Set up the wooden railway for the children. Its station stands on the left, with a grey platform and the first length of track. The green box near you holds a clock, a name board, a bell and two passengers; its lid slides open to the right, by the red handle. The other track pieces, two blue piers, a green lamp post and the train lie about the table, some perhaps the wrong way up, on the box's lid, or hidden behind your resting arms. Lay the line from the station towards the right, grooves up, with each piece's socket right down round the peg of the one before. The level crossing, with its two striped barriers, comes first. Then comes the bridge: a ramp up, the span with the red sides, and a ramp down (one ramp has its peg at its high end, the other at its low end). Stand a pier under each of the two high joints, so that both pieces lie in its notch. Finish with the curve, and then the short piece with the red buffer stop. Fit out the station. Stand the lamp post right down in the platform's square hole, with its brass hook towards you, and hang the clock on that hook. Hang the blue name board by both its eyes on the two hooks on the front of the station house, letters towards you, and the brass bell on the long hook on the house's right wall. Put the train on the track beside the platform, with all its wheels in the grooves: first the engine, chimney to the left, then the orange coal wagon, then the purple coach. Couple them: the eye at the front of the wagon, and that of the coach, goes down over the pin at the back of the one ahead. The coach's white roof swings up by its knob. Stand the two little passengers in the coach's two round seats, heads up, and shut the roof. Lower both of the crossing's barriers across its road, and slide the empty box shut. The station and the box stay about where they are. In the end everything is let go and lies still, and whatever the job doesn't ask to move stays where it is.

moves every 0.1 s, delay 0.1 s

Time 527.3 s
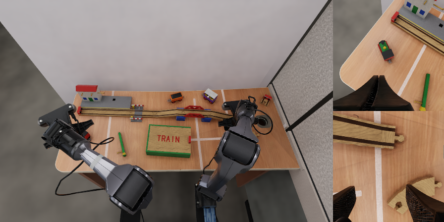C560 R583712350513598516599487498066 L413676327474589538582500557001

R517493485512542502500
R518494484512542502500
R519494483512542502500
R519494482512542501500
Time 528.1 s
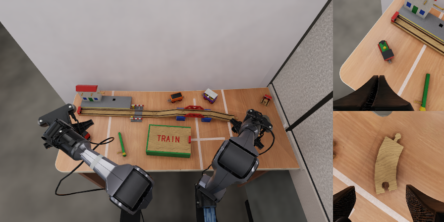C560 R592713339525595519561500421066 L413676327474589538582500557001

R505498501502503499500
R503498501
R503498501
R503498501
R503498501
R502498501
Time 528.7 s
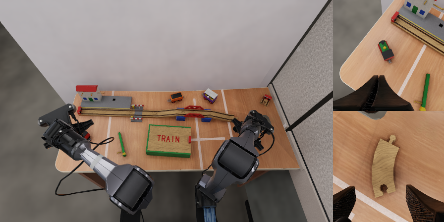C560 R593713339526594520557501418066 L413676327474589538582500557001

R502499501
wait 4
R504509504
R508520507
R510529509
R510533508
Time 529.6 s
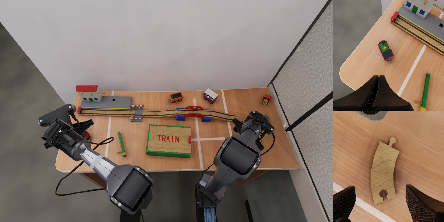C560 R595716340527594520557501418066 L413676327474589538582500557001

R508528505
R505522502
R501514500
R499508498
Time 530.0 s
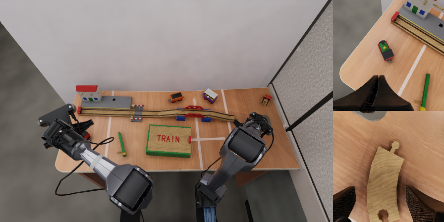C560 R598724343528594521557501418066 L413676327474589538582500557001

R497505497
R497504497
R497504496
R497504496
R497503497
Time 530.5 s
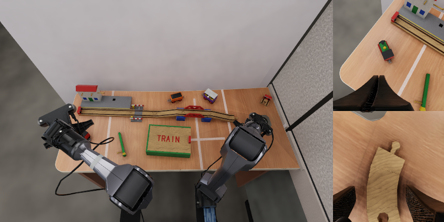C560 R598725343528594521557501418066 L413676327474589538582500557001

R498502498
R499501499500500500462
R499501499500500500462
R500500500500500500476
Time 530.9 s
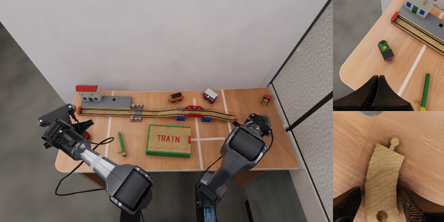C560 R598726342527594520557501418046 L413676327474589538582500557001

R500500501500500500488
R500500500500500500488
R500500500500500500488
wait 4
R497483502501499502490 L514503510500499492540
R493466504501499505490 L529506521499498484540
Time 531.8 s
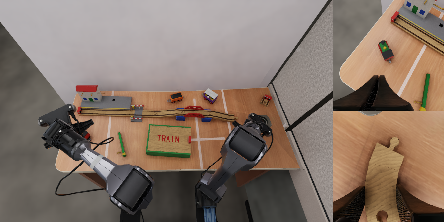C560 R598726342527594520557501418040 L413676327474589538582499557008

R482450509504498512490 L544508531500496477540
R474440516507497519490 L553510536501495474523
R462443521509496524490 L557510539503494473510
R453448524510495527490 L558509540503494472500
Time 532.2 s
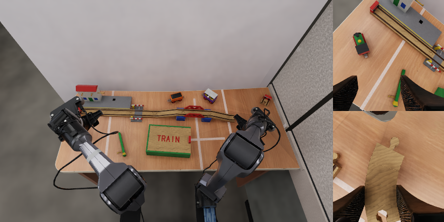C560 R593712345513596523557512419040 L426678336493592538579482559056

R444459527510495528490 L559509540502494470500
R440468530510495527490 L559509539501495469500
R436476533510495526490 L560508540500496467500
R434480534510495526490 L560507540499497466500
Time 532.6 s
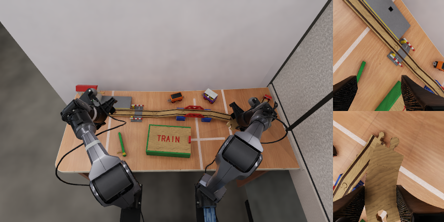C560 R576701353484593532552536422040 L445682350519589541565457563057

R434483534510495526490 L559507540497498466500
R435485535510495527490 L559506540496499466500
R434485534510495527490 L560505540496499466500
R434485534509495527490 L559505540496499466500
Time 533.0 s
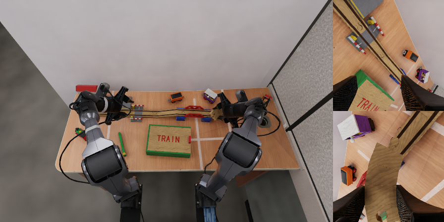C560 R557697365459582540542556429040 L463685363549578539544439566057

R434485532509495527490 L559504540497499466500
R434485532509495527490 L558504541497499466500
R434484531510495527490 L557504541499499468500
R435483531510495527490 L557503541500498470500
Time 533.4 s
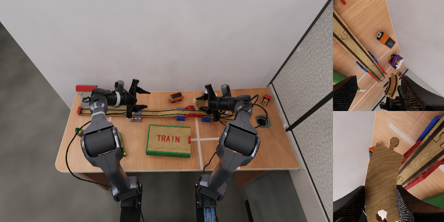C560 R537695376437564545526572435040 L483688376574556536517431571057

R439483528509495525490 L554504535500501476500
R444483526509496524490 L551506528500503483500
R464484518508497516490 L533503516501503491500
R482485511506498509490 L517499507502502495500
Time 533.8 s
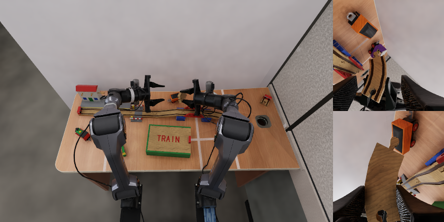C560 R518694384422543546509580440040 L500691386586537535500431572057

R493486505505498505490 L505497503
R496488503504499503490 L502497502
R496489501504498503490 L501497501
R496489501504498503490 L501498501
